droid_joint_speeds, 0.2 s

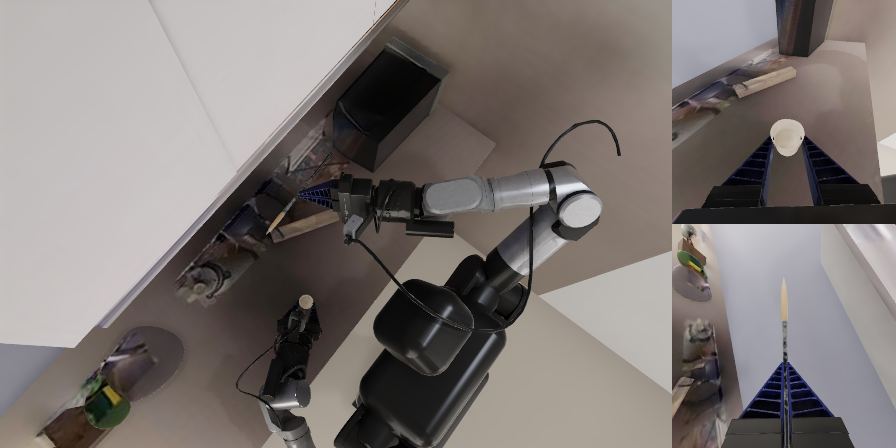R joints -31 -135 -11 -135 -48 13 -58, 428 -93 497, 80 58 -13, 34 -28 90, 6. L joints 1 39 -6 -134 71 55 125, 329 56 73, 43 -80 -42, -89 -46 -2, 39. Camera 160 129 1451, 17 -22 -96, -78 -63 0

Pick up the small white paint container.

[0.56, 0.45, -0.08, -0.22, -0.12, 0.07, 0.21, 1.00, 0.13, -0.07, -0.11, 0.28, 0.10, -0.18, 0.44, 0.69]
